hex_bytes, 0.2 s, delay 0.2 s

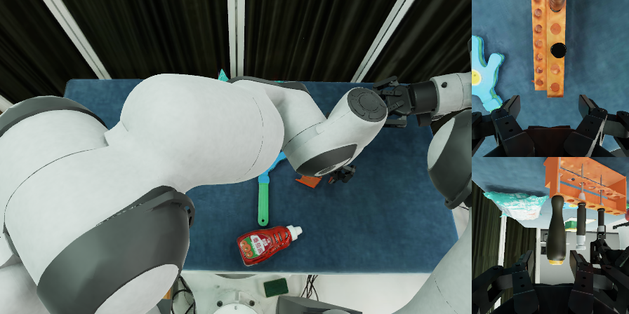R 331 681 411, -94 34 -1, 2 5 -100, 47. L 214 754 260, 0 100 -1, 90 0 -44, 74. Camera 866, 0 93 37, 100 0 0

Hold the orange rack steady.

7FC8027FE8107F180773C7FC803806800800800212
